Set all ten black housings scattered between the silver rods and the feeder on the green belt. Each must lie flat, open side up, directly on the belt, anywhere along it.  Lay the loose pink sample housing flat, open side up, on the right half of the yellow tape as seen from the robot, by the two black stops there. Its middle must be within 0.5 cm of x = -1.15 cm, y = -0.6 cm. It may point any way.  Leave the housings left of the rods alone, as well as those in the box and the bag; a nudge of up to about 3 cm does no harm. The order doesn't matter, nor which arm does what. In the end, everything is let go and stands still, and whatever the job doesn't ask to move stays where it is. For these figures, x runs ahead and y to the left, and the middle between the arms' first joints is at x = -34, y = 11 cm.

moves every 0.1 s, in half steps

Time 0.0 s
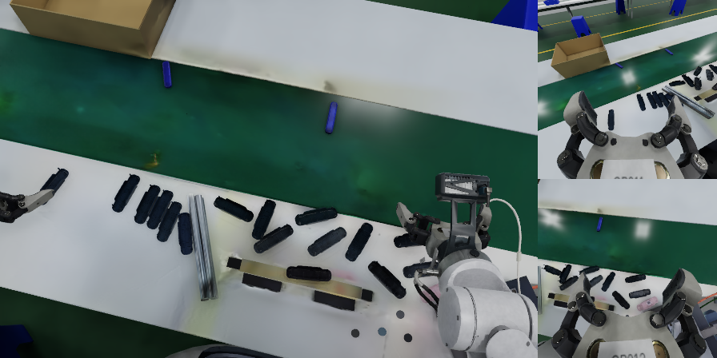C568 R572692318505558581600503491127e603693207 L403682333556526579582500442126e396703222

Re517476495
Re535452492
Re541440490
Re538438493
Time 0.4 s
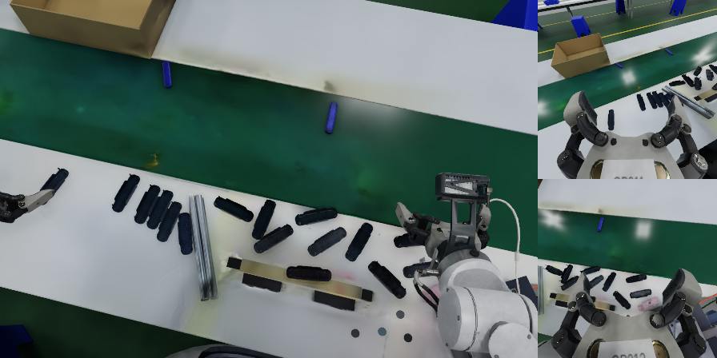C568 R571692318505558581599505491127e608685206 L403682333556526579582500442126e396703222

Re534436494
Re530434495
R508500500e532422495
R512502499e531414493
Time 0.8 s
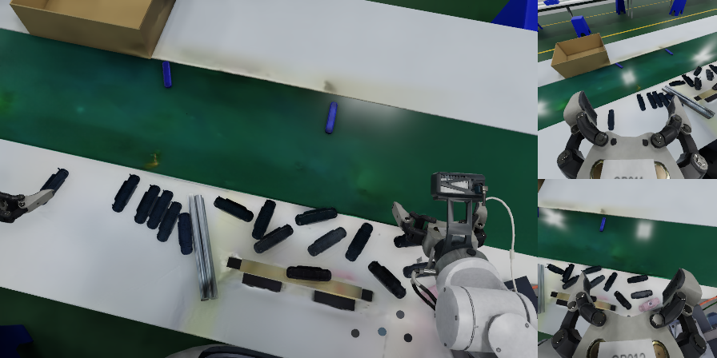C568 R569692318503558582600504493127e613674206 L403682333556526579582500442126e396703222

R515502496e529408492
R519504494498506501500e524404491
R519502494500506500500e521402492
R519504494499506502500e519394492
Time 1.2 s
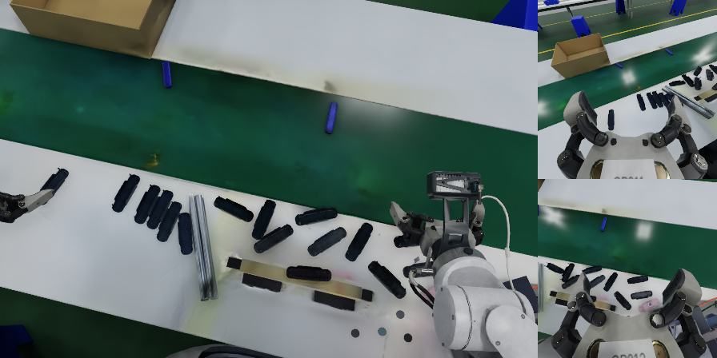C568 R568691318503557582600502495127e616666207 L403682333556526579582500442126e396703222

R523506493499508502500e518382491
R529506492499510502500e516366489
R535508492499512502500e513346488
R539508491499514504500e511324488
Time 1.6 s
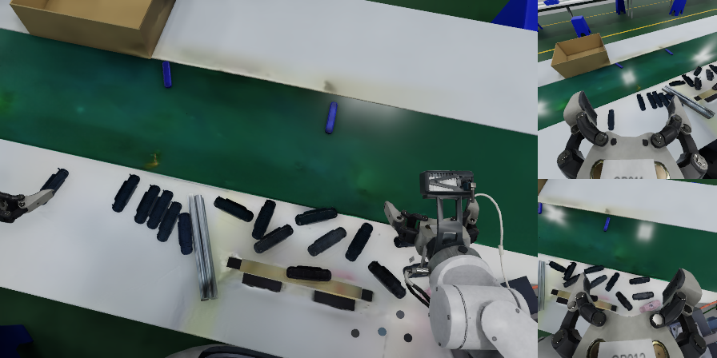C568 R566691319501557582600502498127e617662208 L403682333556526579582500442126e396703222

R543510490499514504500e505302488
R547510488499516504500e497282490
R550510487497518505500e490260493
R554510486497518505500e480240497
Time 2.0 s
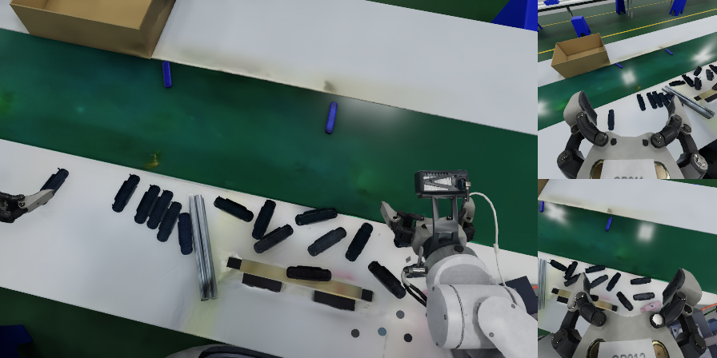C568 R564691319500557582600501499127e617658210 L403682333556526579582500442126e396703222

R557510488498520507500e469220501
R559510487498520507500e457202504
R561510486498520507500e445182510
R563510486498522507500e430166516
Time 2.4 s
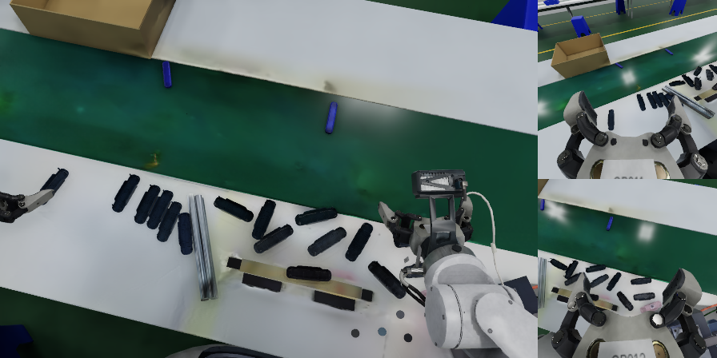C568 R564691319499557582600500501127e617654210 L403682333556526579582500442126e396703222

R564510485498522507500e422164519
R567508487498522507500e422172517
R569508486500524506500e423180514
R571508486500524508500e422190512
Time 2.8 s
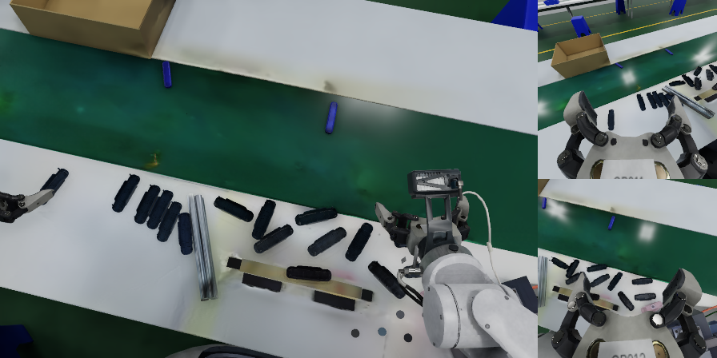C568 R562691319498558582600500502127e618650211 L403682333556526579582500442126e396703222

R575508486500526508500e421198508
R579508485500526508500e421208506
R585506485500528506500e422218504
R590506486500530506500e423228500
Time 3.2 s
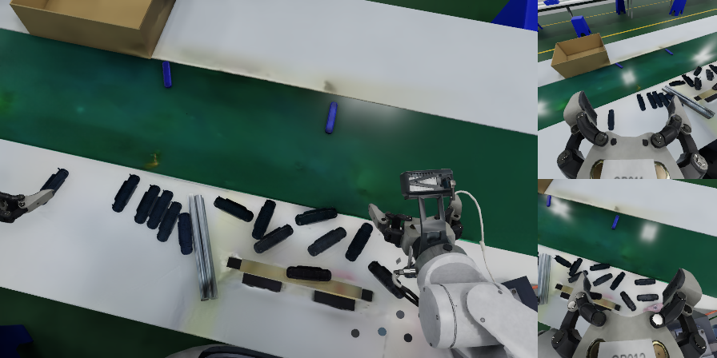C568 R559692320496558581600501505127e617645213 L403682333556526579582500442126e396703222

R598504486500532506500e424240495
R608504485500536506500e424254491
R619500486502538506500e427268484
R633498486501542504500e430286475
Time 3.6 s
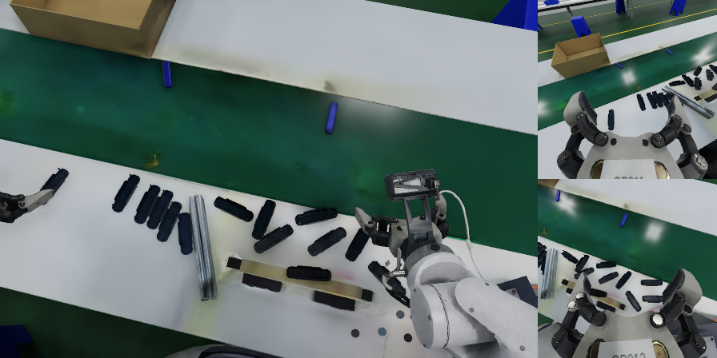C568 R553693319489559580599502512127e616636217 L403682333556526579582500442126e396703222

R647494488503546503500e434306467
R657490489503550503500e440326459
R664486492505552503500e447348453
R665482494507554502500e454370449
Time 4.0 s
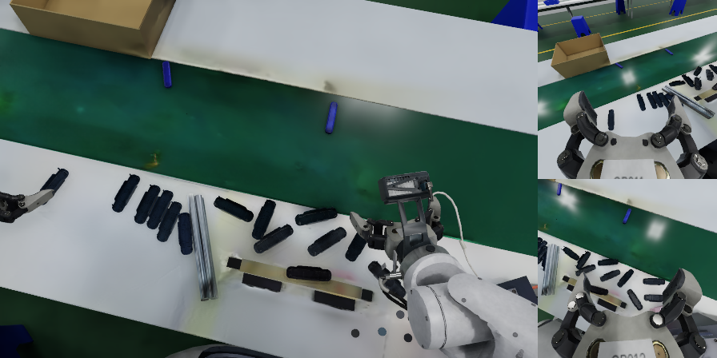C568 R552695318488561579599502513127e612625219 L403682333556526579582500442126e396703222

R662478497507552504500e462394447
R653478497507550504500e470418446
R639478497510546505500
R622478498508542506500
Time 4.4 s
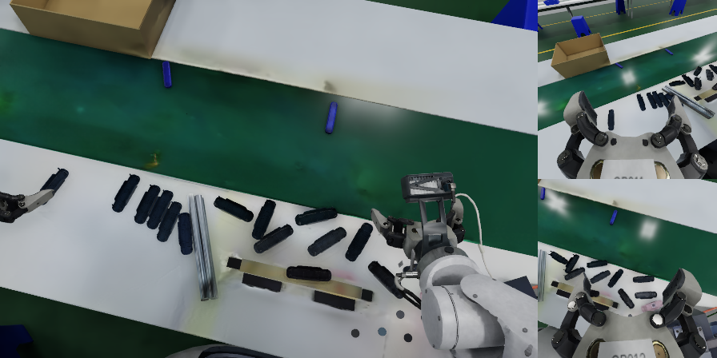C568 R562694318497560580600499504127e609616217 L403682333556526579582500442126e396703222

R586486496507534510500e490472465
R570490496505528511500e488472474
R578490496504528507500
R579486498507530508500
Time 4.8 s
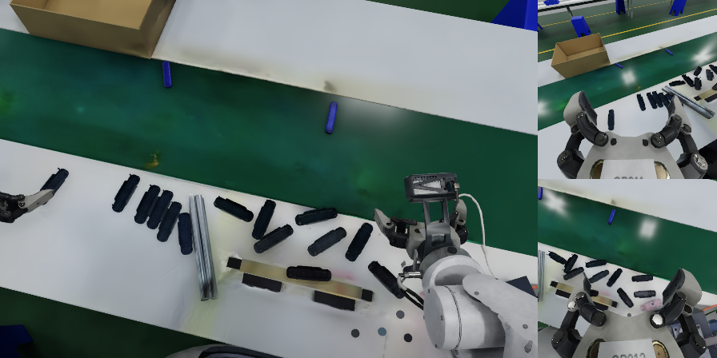C568 R564693318498560580600500502127e607612216 L403682333556526579582500442126e396703222

R577486498507530510500
R555494496504522507500
R540500495501516504500
R524502495501508502500
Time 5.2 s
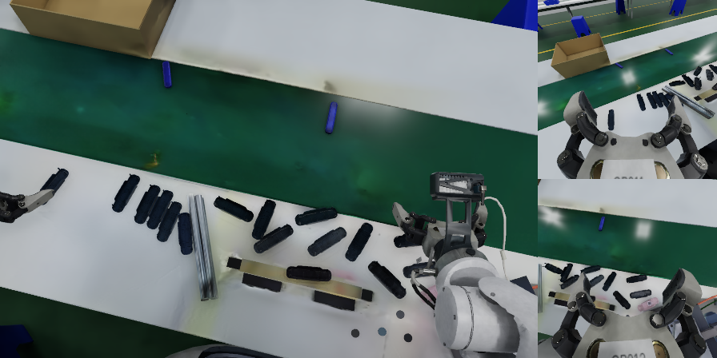C568 R570692318504558581600503493127e608613213 L403682333556526579582500442126e396703222

R514502498
R508502498
R506500498
hold
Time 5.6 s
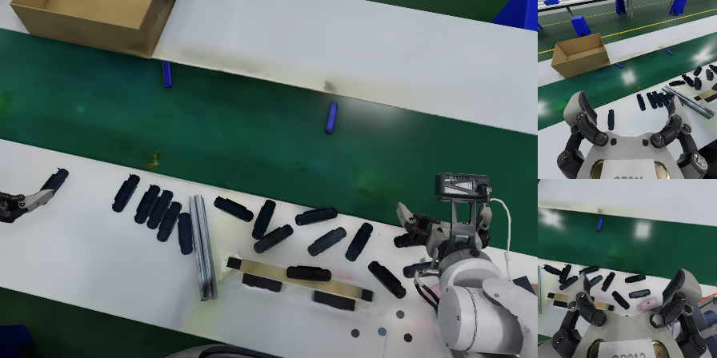C568 R572692318505558581600503491127e608613213 L403682333556526579582500442126e396703222

hold
hold
hold
R483514499490512503460
R466528497482524503460
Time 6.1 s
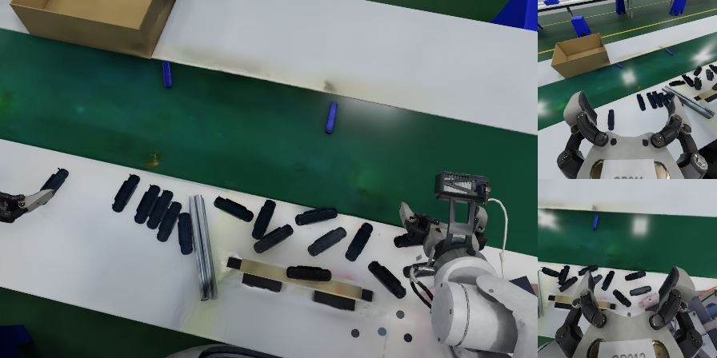C568 R572694317509561579599504486114e608613214 L403682333556526579582500442126e396703222

R446532501480524502460
R442536500478526504460e458494606
R440538503479526506460e447490603
R445536504480526504472
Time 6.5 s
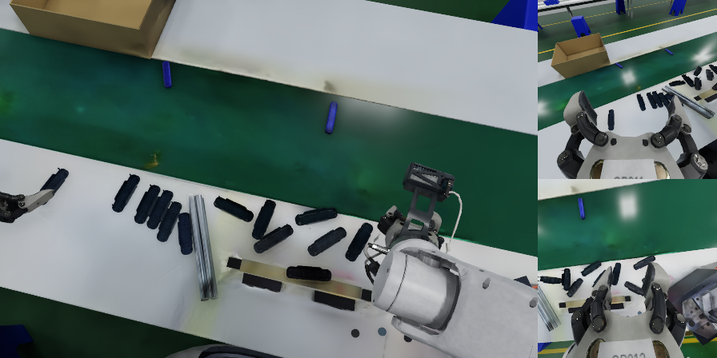C568 R561703315525575562592502461048e599612236 L403682333556526579582500442126e396703222

R447538503479528508487
R445540504480526510500e424482576
R447540505481528512500e411468566
R458536506482530509500
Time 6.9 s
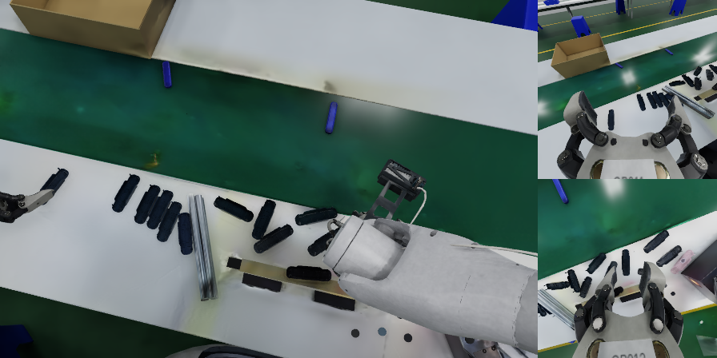C568 R551711314529586543581502441040e585610251 L403682333556526579582500442126e396703222

R460538505484530511500
R454540505485528513500e425494543
R454542505484528515500e424494539
R462540505485530513500
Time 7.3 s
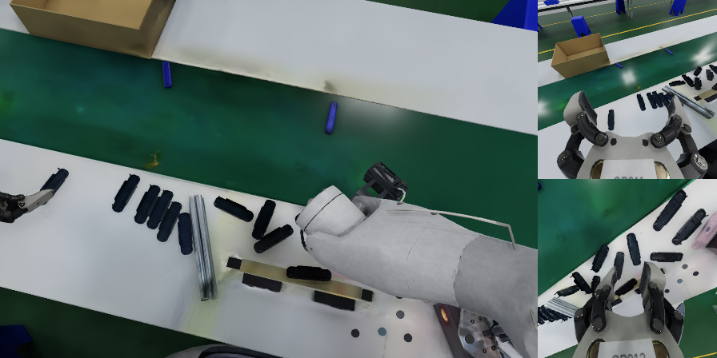C568 R541720313527593524565501424040e572610259 L403682333556526579582500442126e396703222

R466542504487528514500
R470538503489524514500
R476530503493518510500e468510518
R480524504497508505500e464502513
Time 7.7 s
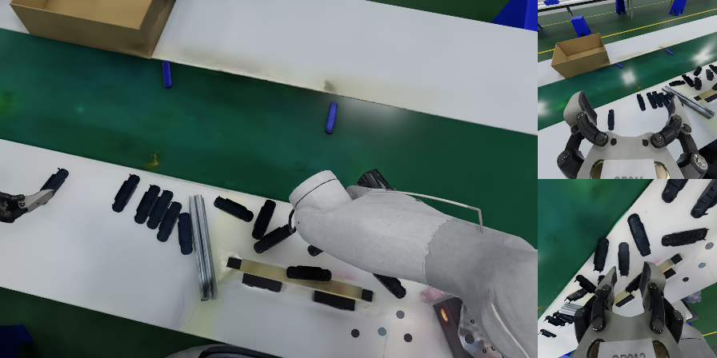C568 R535727313522597514553500415040e566614264 L403682333556526579582500442126e396703222

R488520503
R488518501
R489516499
R492510500
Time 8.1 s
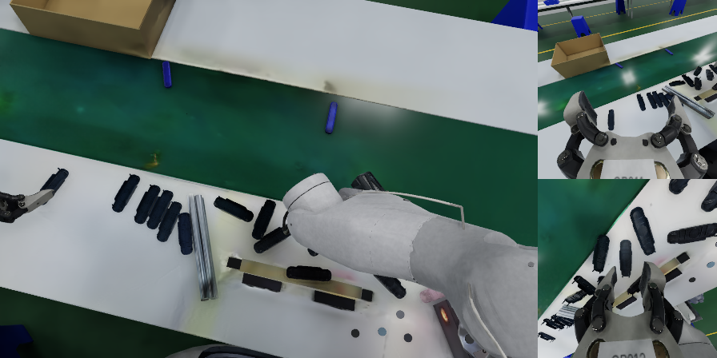C568 R533730313522597514553500415040e562615266 L403682333556526579582500442126e396703222

R494510500e478496504
R492510500e474496503
R494510502
R493510504
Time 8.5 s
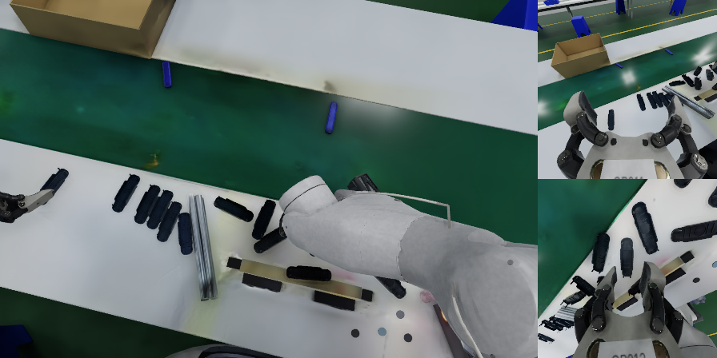C568 R531732313522597514553500415040e559615266 L403682333556526579582500442126e396703222

R494508502
hold
hold
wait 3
R500520500
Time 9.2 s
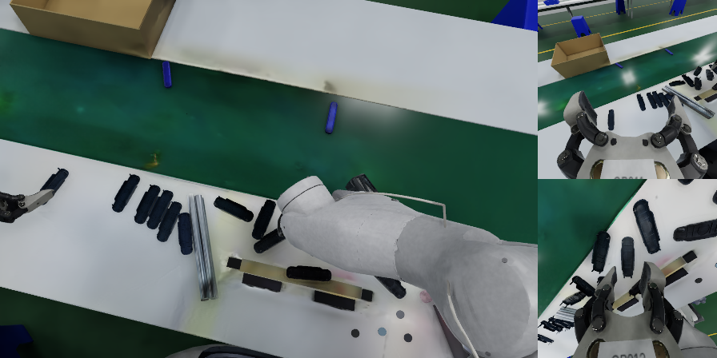C568 R531733313522597514553500415040e558616267 L403682333556526579582500442126e396703222

R498542501
R499544496
R499534498
R500522500
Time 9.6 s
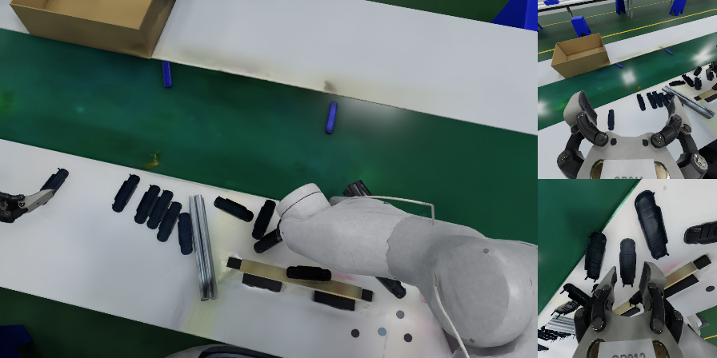C568 R530741313522597514552500415040e557621270 L403682333556526579582500442126e396703222

R500516500
R500508500499500498473
R500502500499500498473e490498501
R500500500500500500484
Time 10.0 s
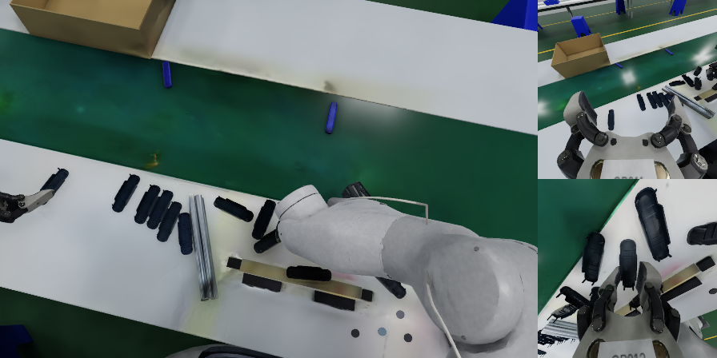C568 R530742313523596514552500415027e556622270 L403682333556526579582500442126e396703222

R500500500500500500486
R500500500500500500486
R500500500500500500486
R499490498
R499478498
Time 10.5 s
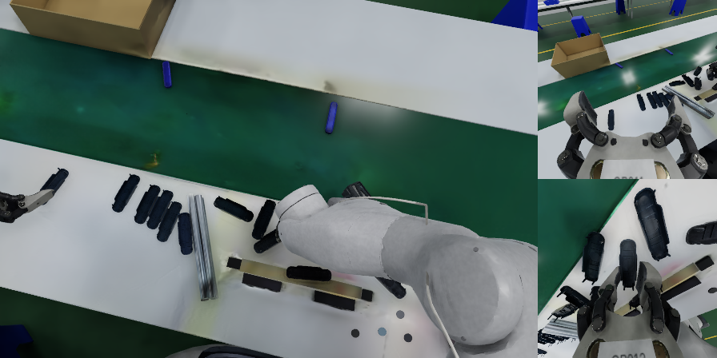C568 R530741313523596513552500415027e556621270 L403682333556526579582500442126e396703222

R500460500
R499446502
R497462503
R497486503
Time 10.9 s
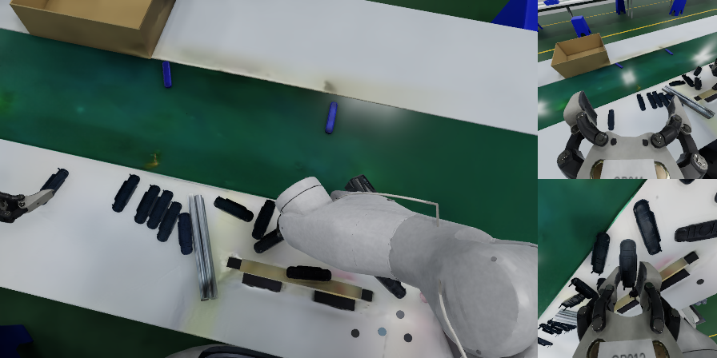C568 R531734313523596514552500415027e557616267 L403682333556526579582500442126e396703222

hold
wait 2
R506500527501490502490
R514500556501480502490
R518500561500484500490
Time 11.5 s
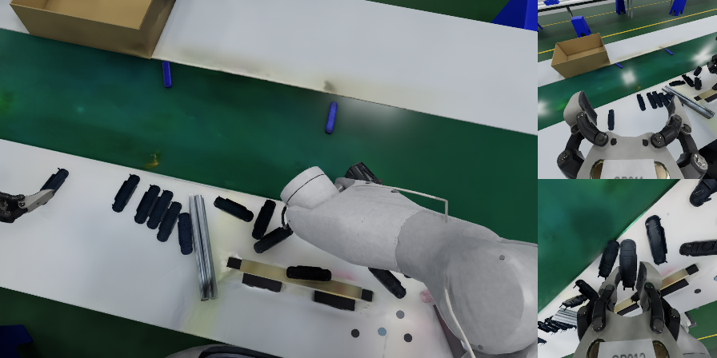C568 R533734320521596516560500420027e559618268 L403682333556526579582500442126e396703222

R515502560500484500490e490516509
R515502566501480502490e482514509
R525500572499480498490
R517500545499490498490
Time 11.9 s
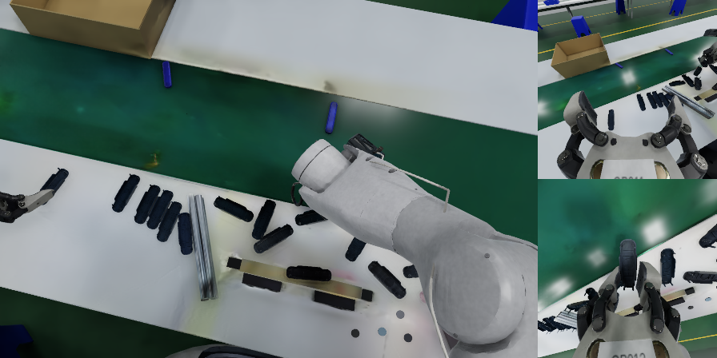C568 R536734333519597518571499429027e557622270 L403682333556526579582500442126e396703222

R513506544502490499490
R517510560500482500490e468520511
R520510561500484500490e464520513
R521520542503490497490
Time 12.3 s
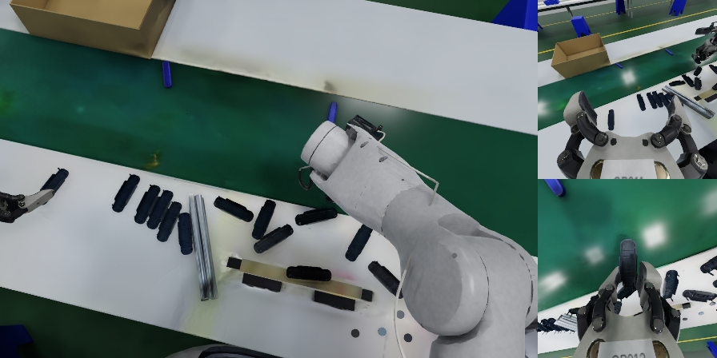C568 R539736343516597520578500438027e553627273 L403682333556526579582500442126e396703222

R511538524
R504540507
R501532504
R501518504499498498514
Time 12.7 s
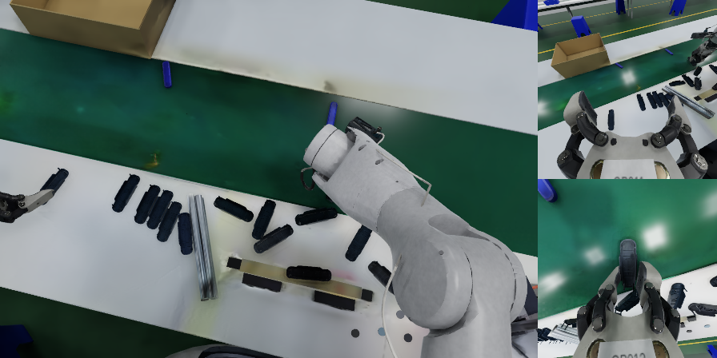C568 R540742345516597520579500438028e552632274 L403682333556526579582500442126e396703222

R501510502499498498513
R501502502500500500510
hold
R501486502
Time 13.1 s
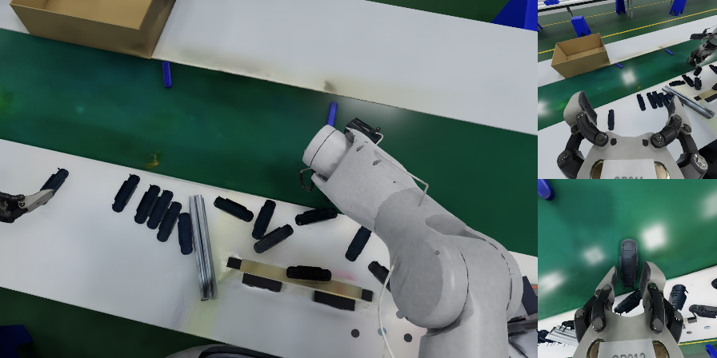C568 R539743345516597520579500439039e551632274 L403682333556526579582500442126e396703222

R501472502e492474494
R501452502e491460490
R502440501
R502460501
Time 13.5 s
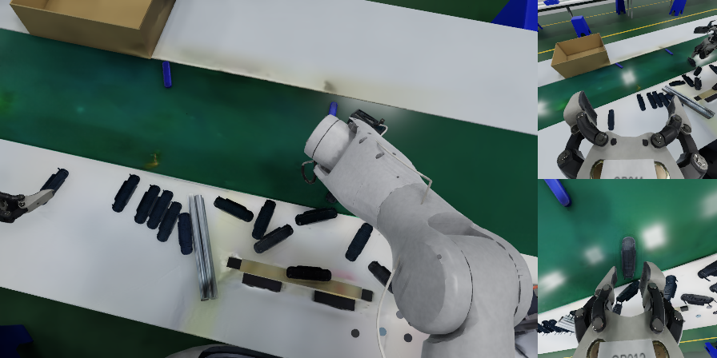C568 R540734345516597520579500438039e550627273 L403682333556526579582500442126e396703222

R501486502
hold
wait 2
R500500494500498500500e503494497
R508502479500496500500e507482494
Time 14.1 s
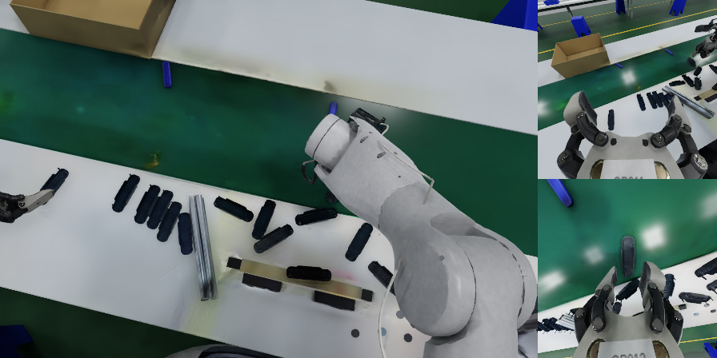C568 R540733344516597520579500439039e551624272 L403682333556526579582500442126e396703222

R518502463501492498500e511466486
R529502444501492496500e515456481
R531502426499492498500e517448474
R532502416498494499500e518446470
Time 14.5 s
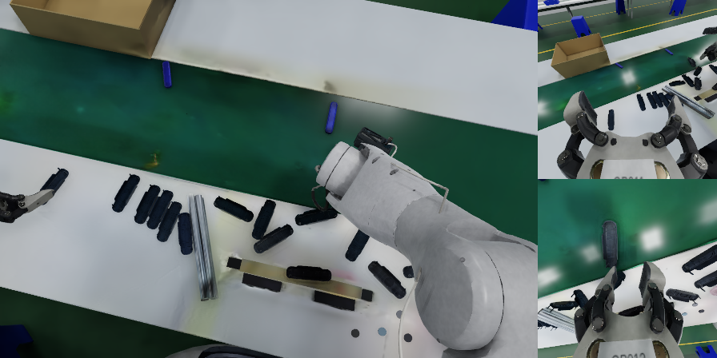C568 R544734332516596522583499444039e554616268 L403682333556526579582500442126e396703222

R533500413498496499500e518448468
R528498417498496501500e516452468
R523496429e513462473
R514496454e507476481
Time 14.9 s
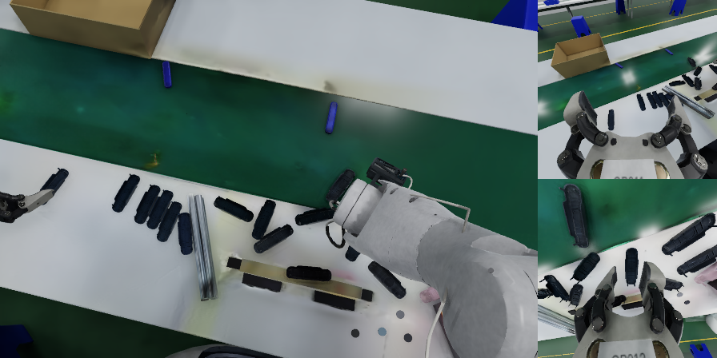C568 R549734317515597521584499446039e556608263 L403682333556526579582500442126e396703222

R507498481e502490491
R503498497
hold
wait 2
R502518501
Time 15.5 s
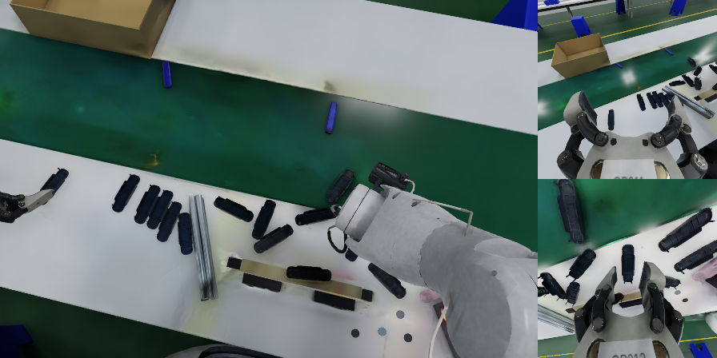C568 R549734316515596522584499446039e557607262 L403682333556526579582500442126e396703222

R501534502
R499540498
R500534500
R500524500
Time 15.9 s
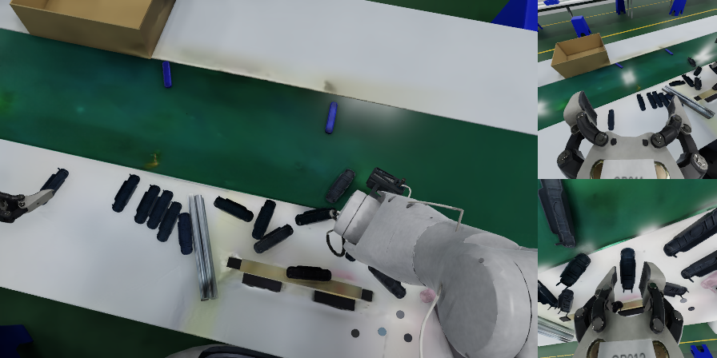C568 R550741316515597521584499446039e557612265 L403682333556526579582500442126e396703222

R500516500
R501508502501500502473
R501504502501500502473
R501500502500500500484
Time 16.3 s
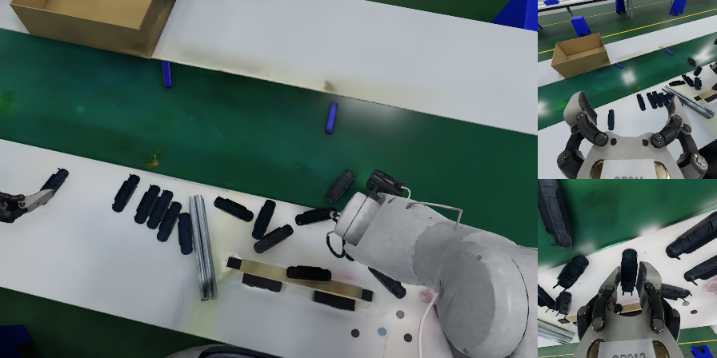C568 R549742316514597522584500446027e557613266 L403682333556526579582500442126e396703222

R500500500500500500486
R500500500500500500486
R500502500500500500486
R500490500
R500478500
R501458502
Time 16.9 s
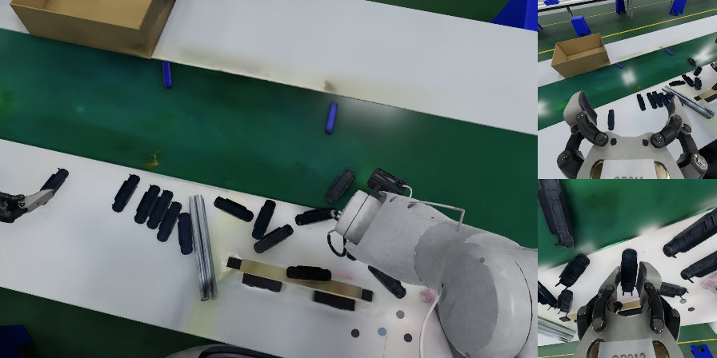C568 R550739316515597521584499446027e557611265 L403682333556526579582500442126e396703222

R498446501
R497464503
R497488503
hold
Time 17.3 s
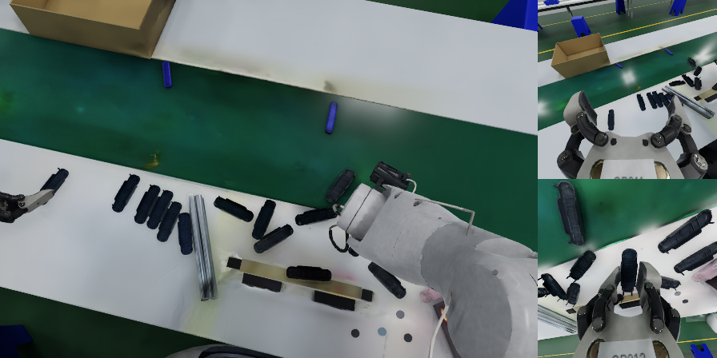C568 R550734317514597522584500446027e557607262 L403682333556526579582500442126e396703222

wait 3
R508500527500502500490
R518500555500504500490
R523498556
R523500556502506499490
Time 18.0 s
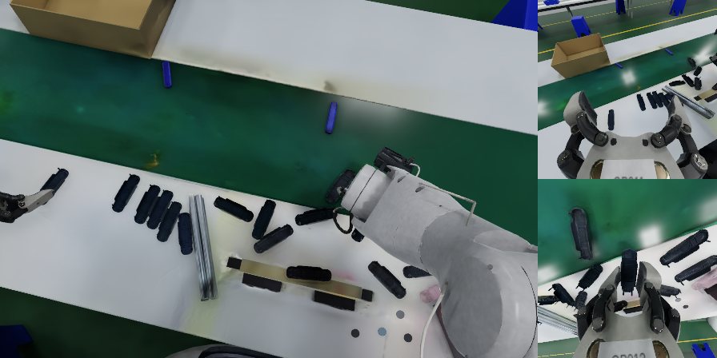C568 R552734325514597521583500444027e557611265 L403682333556526579582500442126e396703222

R525502564500508500490
R526502569502508499490
R526506569502506499490
R525514570501506498490
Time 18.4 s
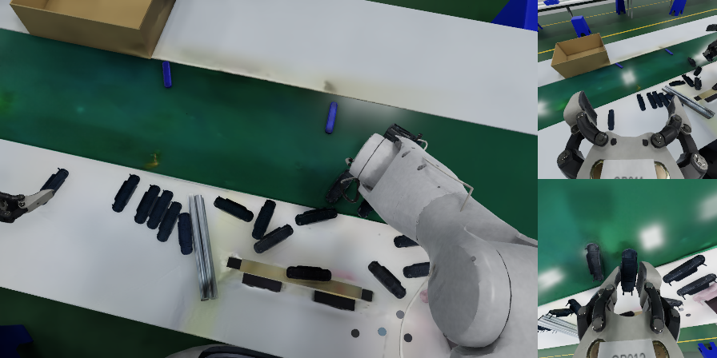C568 R557735338515597520580500440027e556619269 L403682333556526579582500442126e396703222

R519512551
R510524526
R508536514
R504536505
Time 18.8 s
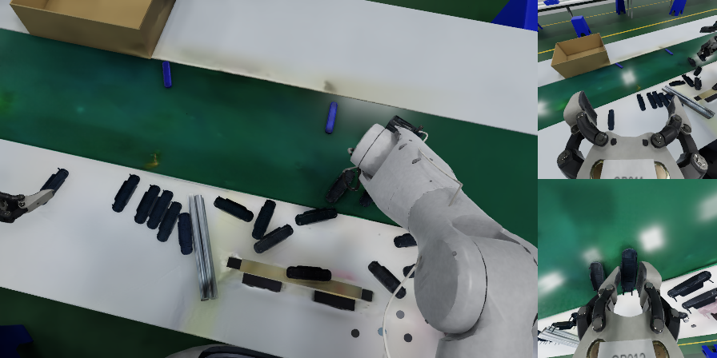C568 R559740344516597520579500439027e556626272 L403682333556526579582500442126e396703222

R501528502
R501516502500500500514
R502508501500502500514
R503502503500500500510
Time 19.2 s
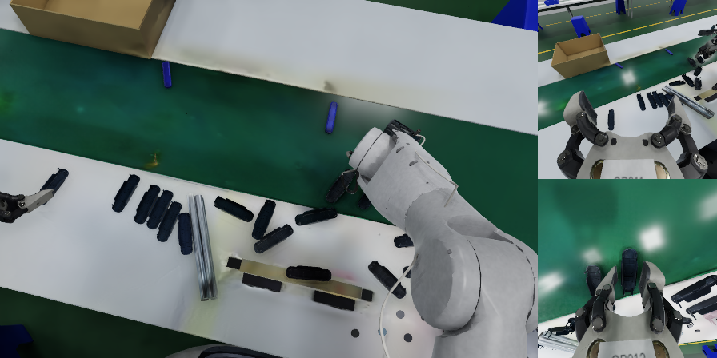C568 R559743344516597520579500439038e556629273 L403682333556526579582500442126e396703222

hold
R502486501
R502472501
R503452503
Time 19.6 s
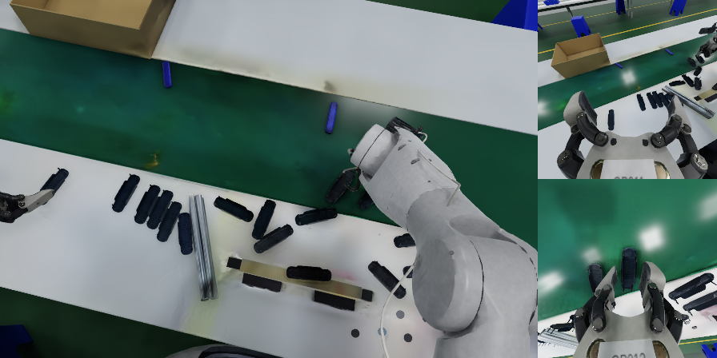C568 R559739344516597520579499439039e556627272 L403682333556526579582500442126e396703222

R501440502
R499458502
R499484502
hold
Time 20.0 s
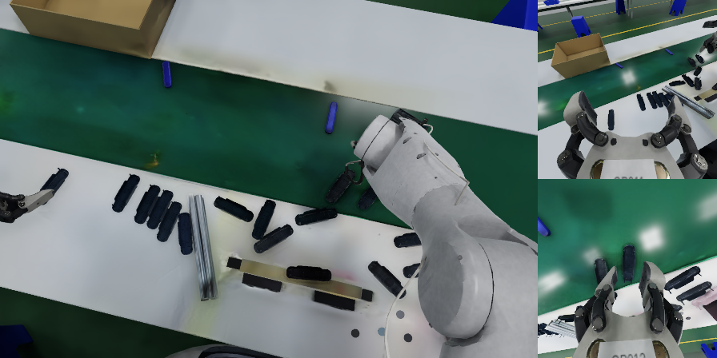C568 R559733344516597520579500439039e555622271 L403682333556526579582500442126e396703222

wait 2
R481500491500512500500
R463500482500524500500
R445500474500528500500
R442500473500530500500
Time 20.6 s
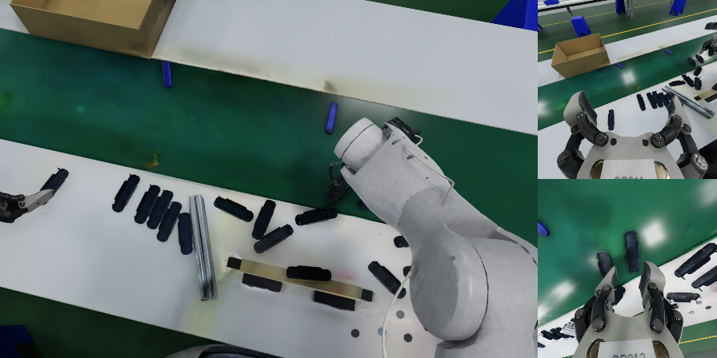C568 R552733340520597517566499425039e552621270 L403682333556526579582500442126e396703222

R440502472501530502500
R440502472500532500500
R442500471500532500500
R443500475500528500500
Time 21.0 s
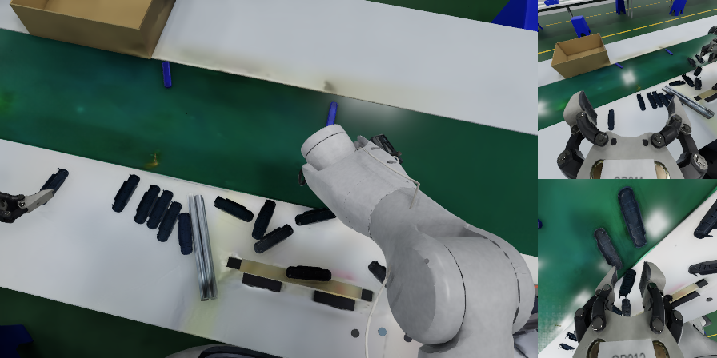C568 R539734333523597511546500411039e546621271 L403682333556526579582500442126e396703222

R469498486499516498500
R474498489501514498500
R474498489502520499500
R471500488502516499500e510510505
